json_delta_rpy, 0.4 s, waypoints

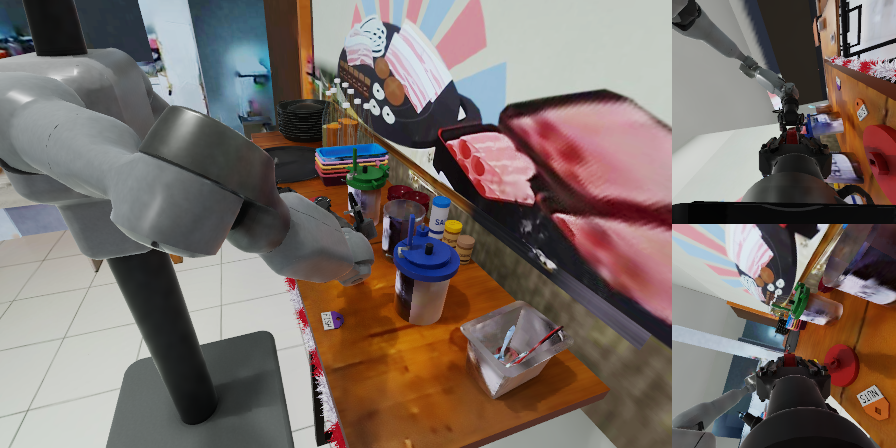R 451 -21 174, 9 99 -14, 29 -16 -94, 26. L 420 -20 164, 39 -88 27, 29 -16 -94, 26. Camera 266 -771 590, 25 81 -53, 96 -29 -1

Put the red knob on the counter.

{"right": {"position": {"x": -0.6, "y": -0.2, "z": 0.4}, "rotation": {"roll": 0.2, "pitch": 0.0, "yaw": 0.1}, "grip": 0.46}, "left": {"position": {"x": 1.7, "y": 0.7, "z": -0.9}, "rotation": {"roll": 0.1, "pitch": 0.0, "yaw": 0.2}, "grip": 0.00}}
